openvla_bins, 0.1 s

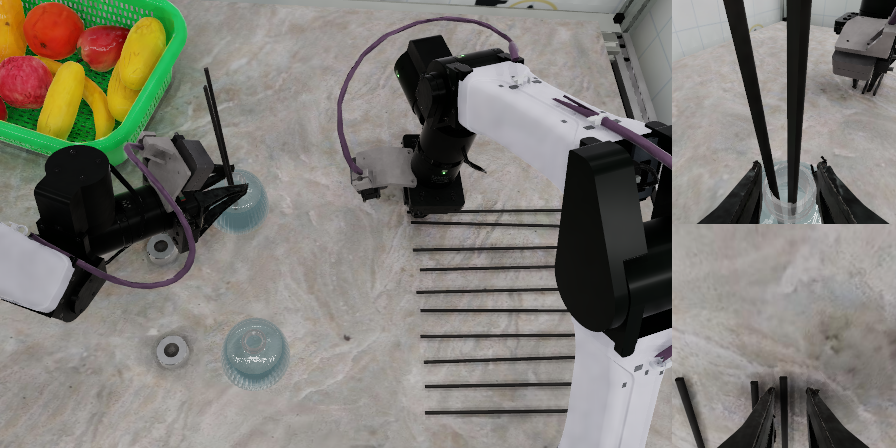R 110 -26 803, -9 46 88, -5 -89 46, 17. L -127 -50 725, 80 -35 49, 54 77 -34, 29. Camera 708, 9 -45 -89

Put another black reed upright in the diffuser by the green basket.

128 130 130 127 129 128 51 128 128 128 128 128 128 51
